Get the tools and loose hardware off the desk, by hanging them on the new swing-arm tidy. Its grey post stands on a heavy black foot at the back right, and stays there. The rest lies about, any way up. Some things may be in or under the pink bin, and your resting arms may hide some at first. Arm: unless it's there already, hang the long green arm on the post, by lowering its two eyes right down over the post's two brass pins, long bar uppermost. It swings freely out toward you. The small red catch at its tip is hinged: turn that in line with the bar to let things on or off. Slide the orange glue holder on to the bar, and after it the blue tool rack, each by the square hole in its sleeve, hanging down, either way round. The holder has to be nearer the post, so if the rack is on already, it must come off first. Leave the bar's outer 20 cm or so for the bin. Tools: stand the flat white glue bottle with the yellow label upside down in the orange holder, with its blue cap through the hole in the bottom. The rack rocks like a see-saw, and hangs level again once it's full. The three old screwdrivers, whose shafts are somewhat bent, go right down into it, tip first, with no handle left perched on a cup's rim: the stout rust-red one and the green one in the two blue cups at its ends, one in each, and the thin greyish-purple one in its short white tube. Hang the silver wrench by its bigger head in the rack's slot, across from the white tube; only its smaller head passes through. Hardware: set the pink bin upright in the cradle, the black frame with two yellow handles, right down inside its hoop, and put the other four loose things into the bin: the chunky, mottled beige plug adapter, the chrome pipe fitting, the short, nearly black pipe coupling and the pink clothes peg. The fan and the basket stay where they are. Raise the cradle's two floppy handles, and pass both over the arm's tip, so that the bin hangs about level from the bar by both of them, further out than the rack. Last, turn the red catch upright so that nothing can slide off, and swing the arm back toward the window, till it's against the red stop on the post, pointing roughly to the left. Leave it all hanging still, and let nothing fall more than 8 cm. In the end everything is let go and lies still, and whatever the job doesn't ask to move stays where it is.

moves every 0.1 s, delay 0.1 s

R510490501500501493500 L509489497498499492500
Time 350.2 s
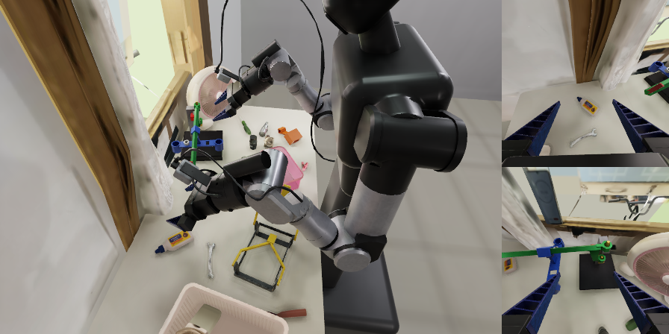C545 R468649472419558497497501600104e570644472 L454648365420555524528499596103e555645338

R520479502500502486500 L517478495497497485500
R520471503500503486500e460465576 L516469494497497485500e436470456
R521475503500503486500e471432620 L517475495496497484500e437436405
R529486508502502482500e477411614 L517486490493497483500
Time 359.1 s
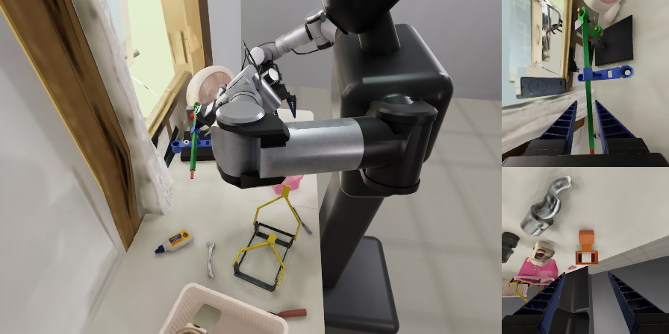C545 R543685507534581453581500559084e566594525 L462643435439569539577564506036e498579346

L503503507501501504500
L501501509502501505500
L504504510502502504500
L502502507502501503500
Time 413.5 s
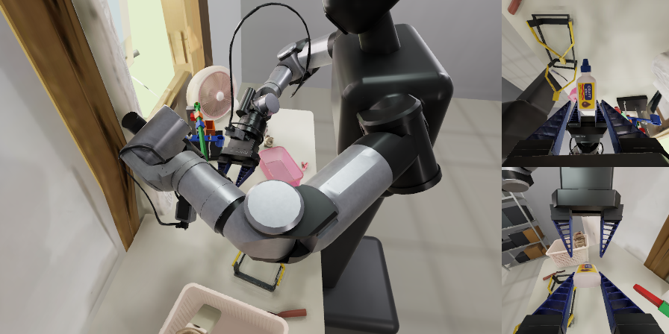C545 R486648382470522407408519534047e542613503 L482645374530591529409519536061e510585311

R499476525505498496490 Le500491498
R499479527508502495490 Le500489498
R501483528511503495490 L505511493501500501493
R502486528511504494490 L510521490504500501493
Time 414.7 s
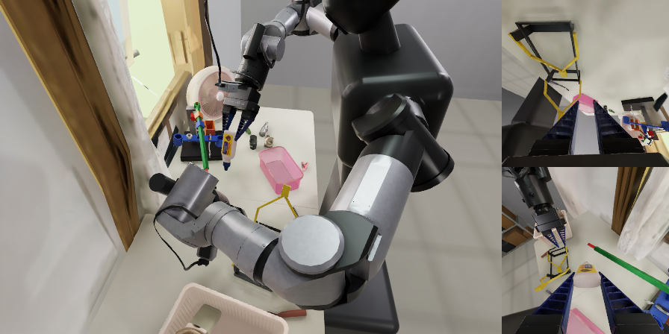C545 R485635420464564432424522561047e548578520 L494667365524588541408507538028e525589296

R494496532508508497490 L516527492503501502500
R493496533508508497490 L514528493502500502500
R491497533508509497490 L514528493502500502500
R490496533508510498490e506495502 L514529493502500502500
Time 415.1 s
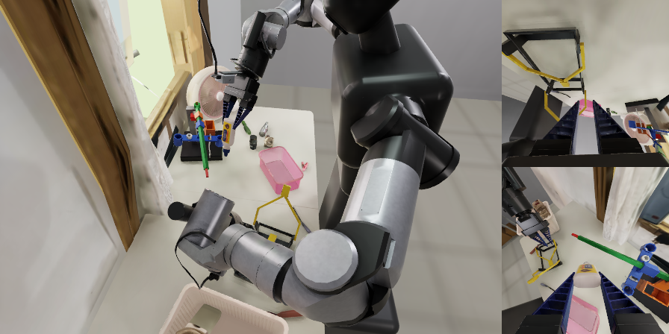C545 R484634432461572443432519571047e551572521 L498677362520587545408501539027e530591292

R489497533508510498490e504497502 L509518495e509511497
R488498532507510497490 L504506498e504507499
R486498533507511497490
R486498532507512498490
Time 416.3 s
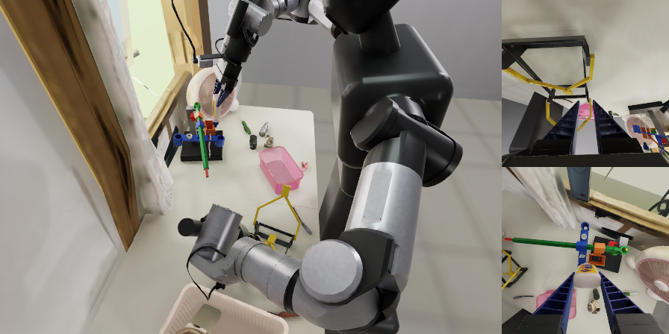C545 R471634464455588483468503595047e547569519 L501683361519587546408500539027e533594291

R492500508502505499490
R492500509502505499490
R493499507502503500490
R494500506502503500490
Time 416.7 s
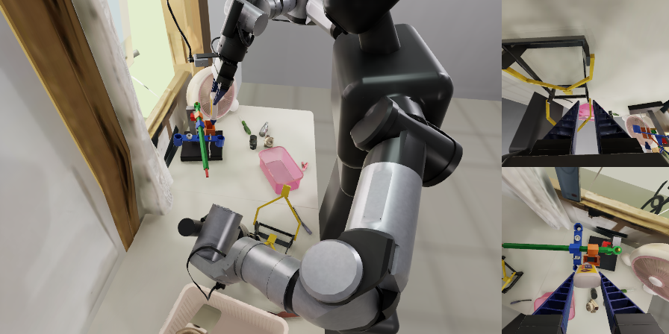C545 R468634467456589487473501596047e545569518 L501683361519587546408500539027e533594291

R494500505501503499490
R494500505501503499490
R495499506501503500490
R496499505501502500490
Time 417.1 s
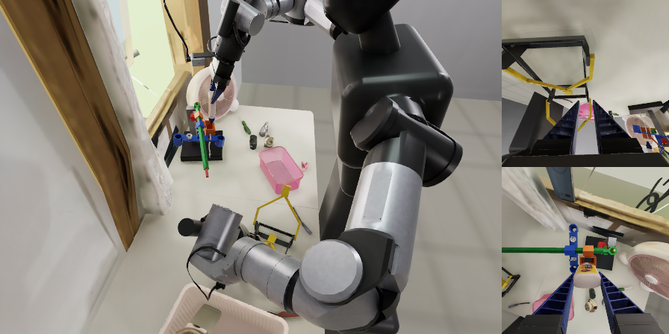C545 R466634469456589490477499597047e543570517 L501683361519587546408500539027e533594291

R497500503e497505499
R498500501e498505499
hold
R498499501
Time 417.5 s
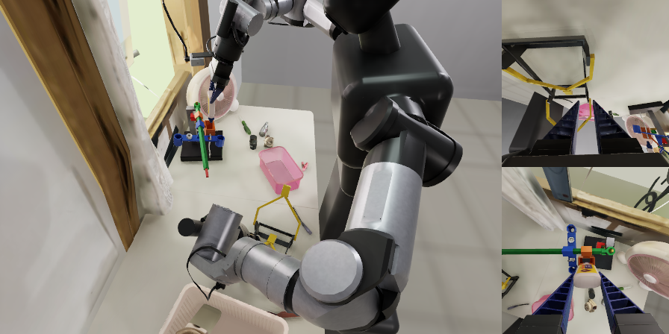C545 R466635470456590491478499598047e542571517 L501683361519587546408500539027e533594291

hold
hold
hold
R498510500499501503490
R498521499498501505490
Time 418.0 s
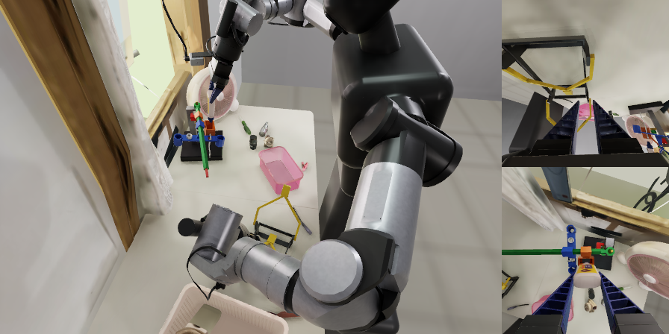C545 R464635470454588491479499598047e543572517 L501683361519587546408500539027e533594291

R501528499
R500528499
R499524499
R499521500
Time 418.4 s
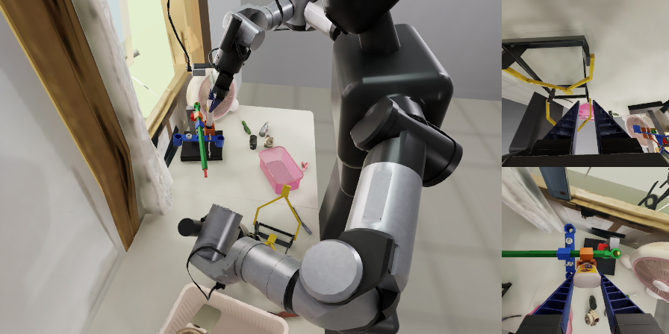C545 R464646469452587490479499598047e543576518 L501683361519587546408500539027e533594291

R498519500
R499517500
R499514500
R499511500
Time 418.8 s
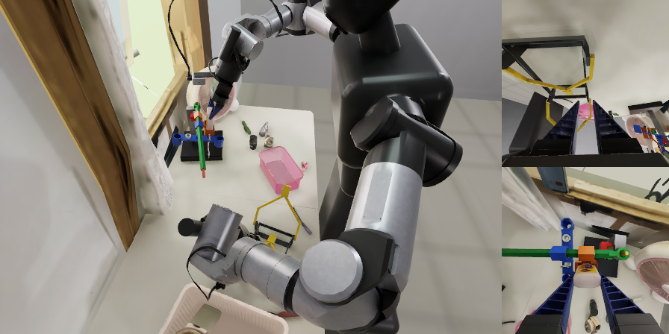C545 R463652469452587490479499598047e543579517 L501683361519587546408500539027e533594291

R500509500
R500508500
R499507500
R499507500
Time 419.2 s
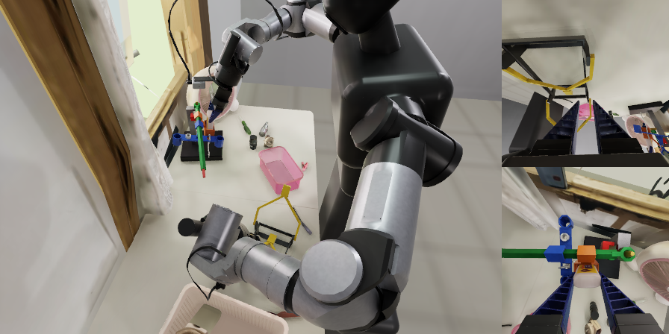C545 R463655469452587490479500598047e542581517 L501683361519587546408500539027e533594291

R500507500e500508500
R500507500e501508500
R500503500
hold
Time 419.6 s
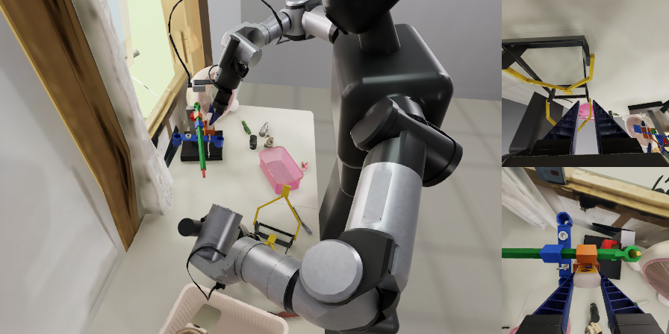C545 R463658469452587490479500598047e542583517 L501683361519587546408500539027e533594291

hold
hold
R500500500500500500514
R500500500500500500512
R500500500500500500510
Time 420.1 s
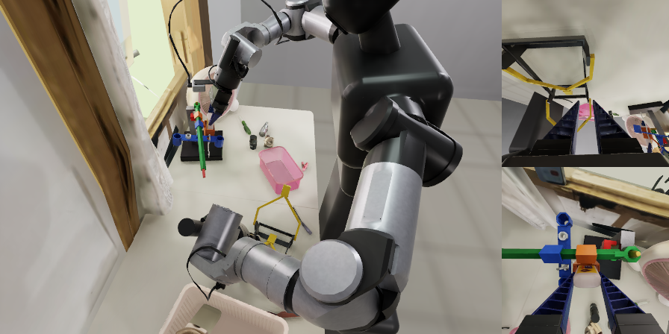C545 R463658469452587490479500598052e542583517 L501683361519587546408500539027e533594291

hold
hold
hold
L503511506
L506522513
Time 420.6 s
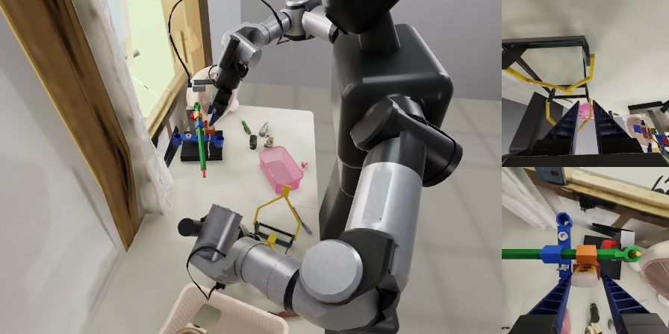C545 R463658469452587490479500598058e542583517 L501684362519587546408499540027e533596292

L508526515500501499500
L506525513
L504524511
L504522511
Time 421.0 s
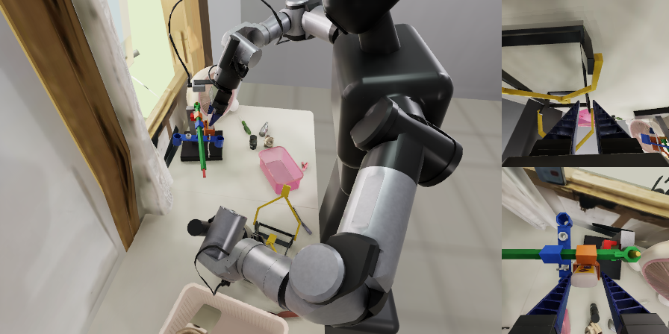C545 R463658469452587490479500598058e542583517 L504693367520587546409500541027e532602295

L503513506500499499472
L501504501500499499472
L499500499500500500486
hold
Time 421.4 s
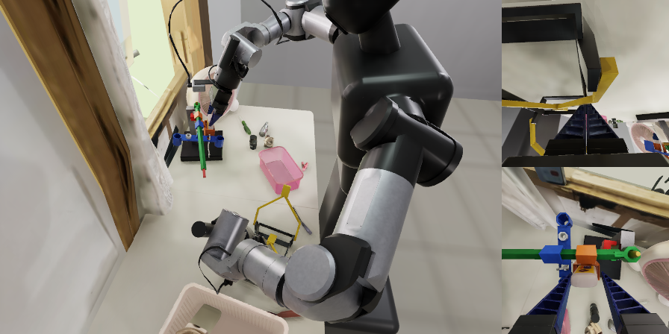C545 R463658469452587490479500598058e542583517 L505698369521586546408501540004e531605297

hold
hold
L498487500
L498474501
L489478511500497501496
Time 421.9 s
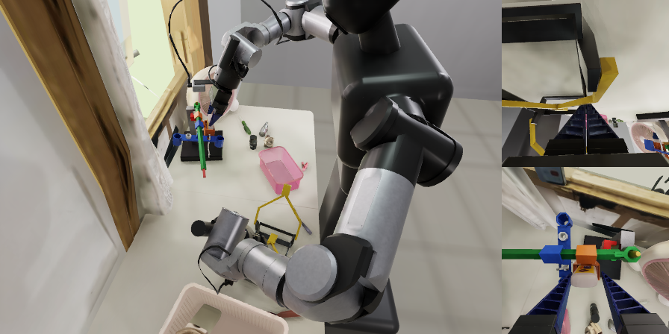C545 R463658469452587490479500598058e542583517 L505693369521586546408501540004e531604297

L482488519500494501496
L478495524501493501496
L476498525501492501496e491513513
L476499524500492501496e491513514
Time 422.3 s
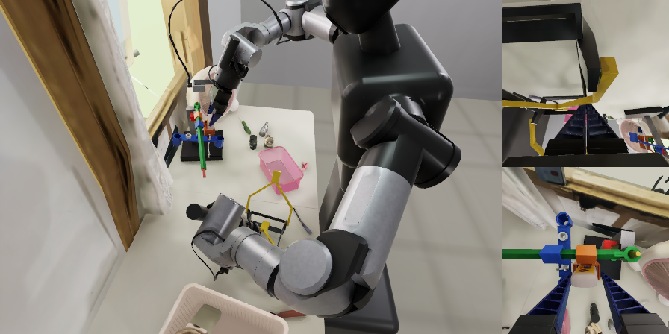C545 R463658469452587490479500598058e542583517 L498691376517586547405501531004e528604299

L475497524500492501496
L475497524500492501496
L475498525500492501496
L475499525500492501496
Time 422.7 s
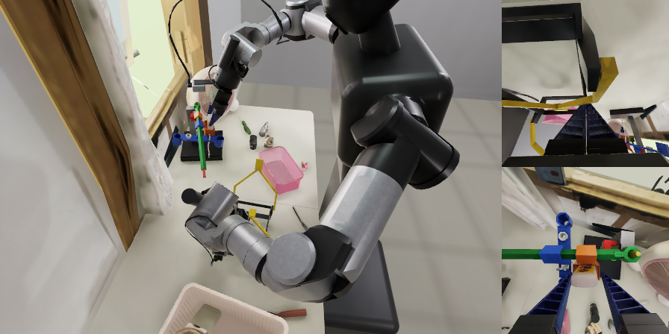C545 R463658469452587490479500598058e542583517 L487690387510587549402501518004e523608306

L475498525500492501496
L476498524500492501496
L478498521501493501496
L484499515501496501496
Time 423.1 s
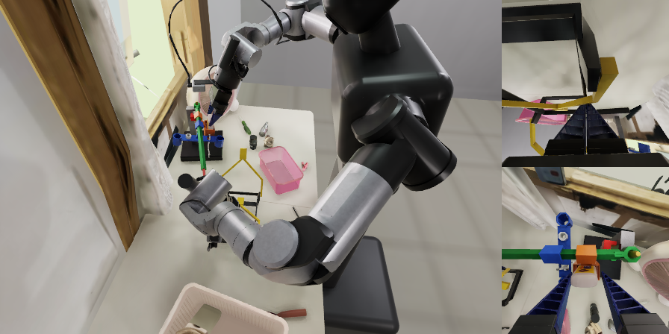C545 R463658469452587490479500598058e542583517 L479690396504587550400501508004e519611312

L488504510500497501496
L490507509500497501496
L491507509500497500496
L493503506
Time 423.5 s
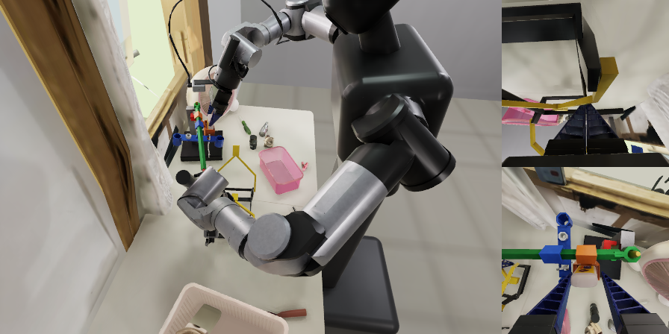C545 R463658469452587490479500598058e542583517 L475692400502587550400500503004e517613317

L496504503
L498506501e503507503
L499506501
L499505500
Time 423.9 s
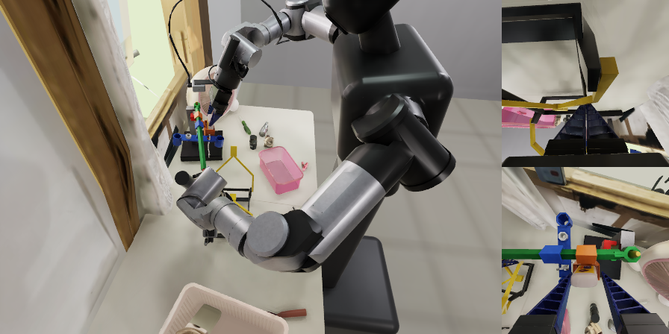C545 R463658469452587490479500598058e542583517 L474695401501587550400500502004e517615319

L498505500
L499505501
L499504501
L499502501
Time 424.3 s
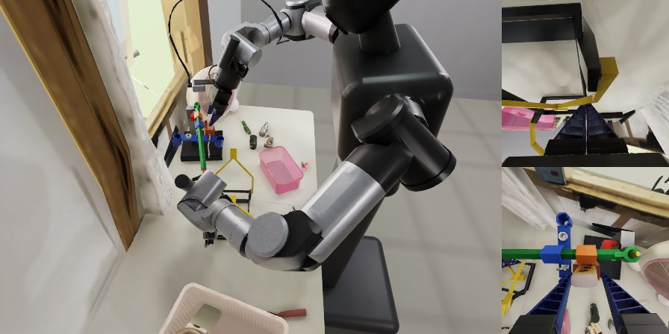C545 R463658469452587490479500598058e542583517 L474697401501587550400500502004e517616320

hold
hold
hold
hold
L500500500500500501518
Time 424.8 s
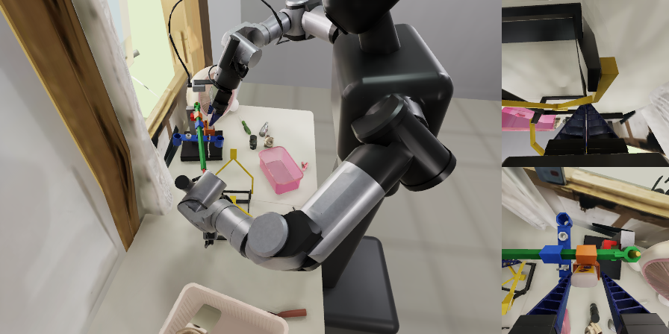C545 R463658469452587490479500598058e542583517 L473697401501587550400500502004e517616320

L500500500500500500518
L501500500500500500513
hold
hold
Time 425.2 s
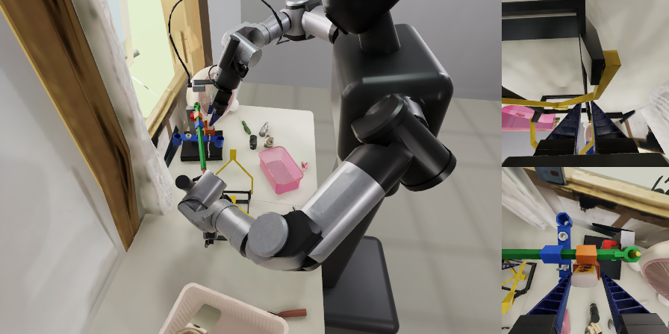C545 R463658469452587490479500598058e542583517 L473697402501587550400500501020e517615319

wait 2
L500488492
L500475485
L502473486
L507476492
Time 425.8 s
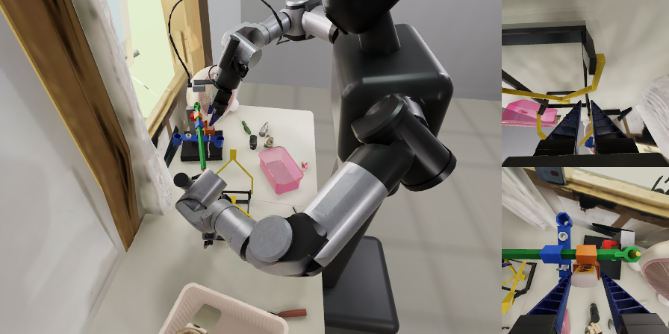C545 R463658469452587490479500598058e542583517 L473690397500587550400499501020e518613315

L516488502500501500514
L520497509500500500514
L522501511501501499508
L512500505
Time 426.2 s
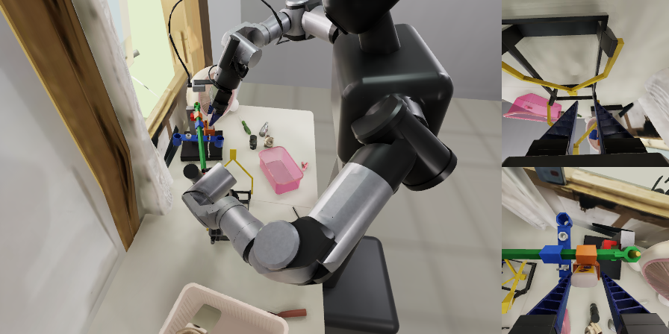C545 R463658469452587490479500598058e542583517 L480687399501586550400500501034e519611312

L508501504500500500507
L509501505499500500507
L511501506
L508500504e505506500
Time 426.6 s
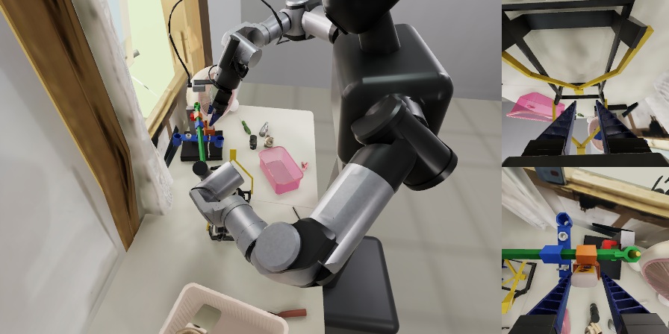C545 R463658469452587490479500598058e542583517 L483687401501587550400500501040e520611311

L507500504e505506499
L507500504
L506500504
L506500504
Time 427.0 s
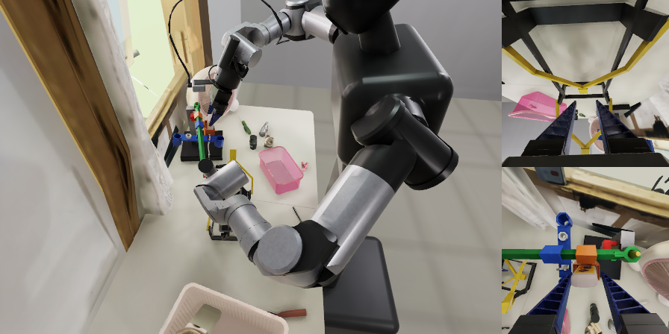C545 R463658469452587490479500598058e542583517 L486687402501587550400500501040e521613311

L505500504
L504500503
L502500502
hold
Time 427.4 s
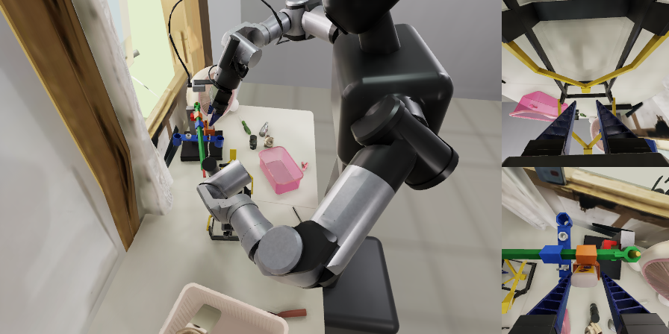C545 R463658469452587490479500598058e542583517 L487687403501587550400500502040e521614312

hold
L500513506
L500526512
L501530513
L500527512
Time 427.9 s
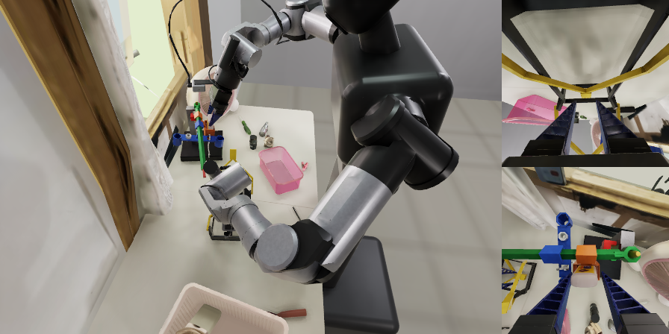C545 R463658469452587490479500598058e542583517 L487695407501587550400500502040e521617315

L500515507500500500495
L500505501500500500495
L498501499500500500495
L499501499500500500495
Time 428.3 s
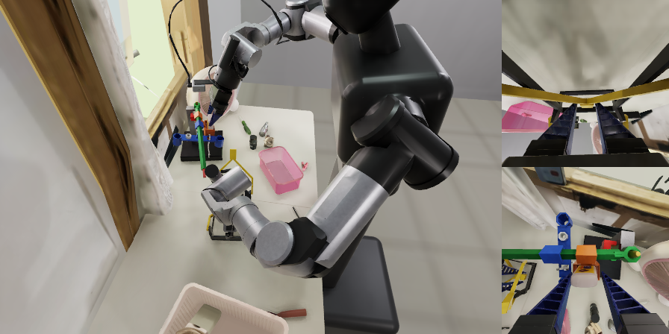C545 R463658469452587490479500598058e542583517 L488699409501587550400500502035e521620318

L499500499500500500495
L499499500500500500495
L500499500500500500495
L500500500500500500495
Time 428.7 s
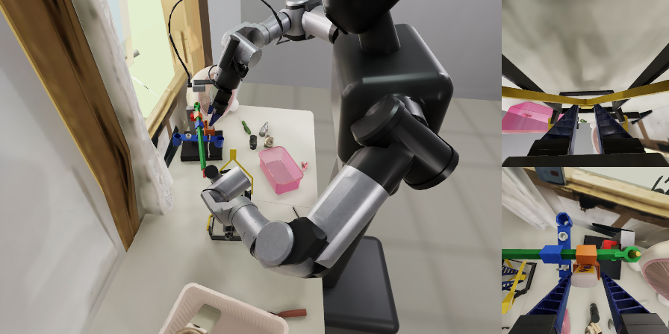C545 R463658469452587490479500598058e542583517 L488699409501587550400500502029e521620318

L499500500500500500495
L499500500500500500495
L499500499500500500495
L499500500500500500495
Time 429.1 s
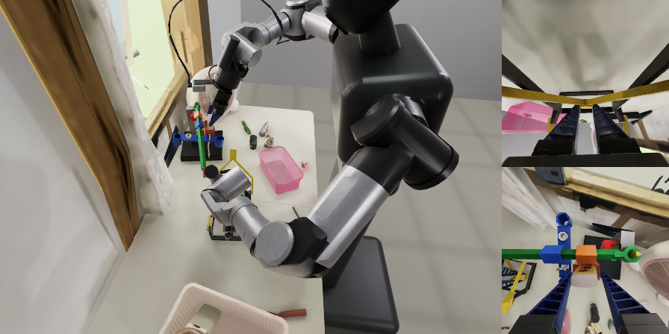C545 R463658469452587490479500598058e542583517 L488699409501587550400500503022e521620318

L500500500500500500495
L500500500500500500495
L499500500500500500495
L499485501502500500509
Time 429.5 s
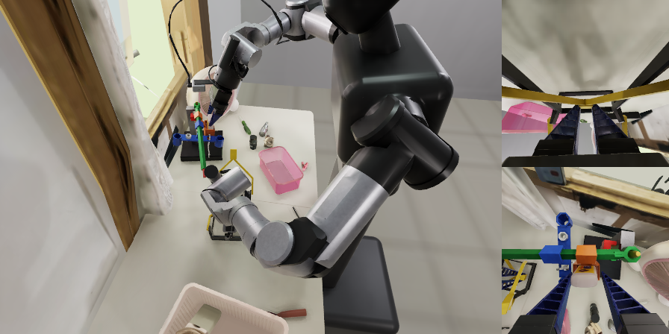C545 R463658469452587490479500598058e542583517 L488699409501587550400500503022e521619318

L500470502503500500500
L499464499504500500500
L499464497504500500500e504492487
L498465492504500501500e506492485
